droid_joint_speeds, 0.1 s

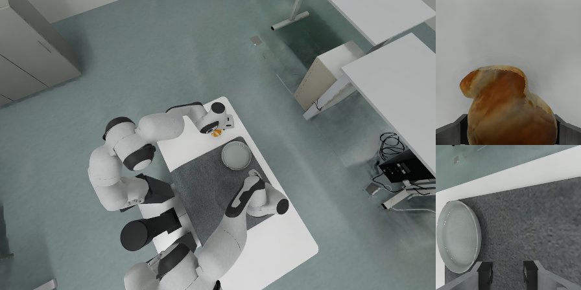R joints 5 32 6 -100 35 132 30, 655 -72 90, 0 49 -87, 0 -87 -49, 28. L joints 7 31 0 -107 0 138 -14, 636 330 51, 0 1 -100, 91 -41 0, 64. Camera 424 -62 1132, 14 26 -95, 88 -47 0

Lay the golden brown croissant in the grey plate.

[0.00, 0.00, 0.00, 0.00, 0.00, 0.00, 0.00, 0.64, 0.02, -0.08, -0.11, 0.02, 0.03, -0.11, 0.52, 0.24]
